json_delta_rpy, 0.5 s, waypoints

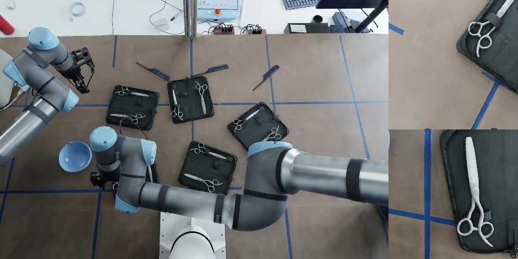R 212 309 96, -40 15 -90, 8 -98 -20, 72. L 654 467 111, 0 0 -100, -90 -43 0, 72. Camera 149 1 1041, 29 -1 -96, -3 -100 1

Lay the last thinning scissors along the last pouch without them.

{"right": {"position": {"x": 0.9, "y": -2.6, "z": -1.2}, "rotation": {"roll": -0.5, "pitch": 0.0, "yaw": -0.2}}, "left": {"position": {"x": -0.6, "y": 0.3, "z": 0.4}}}
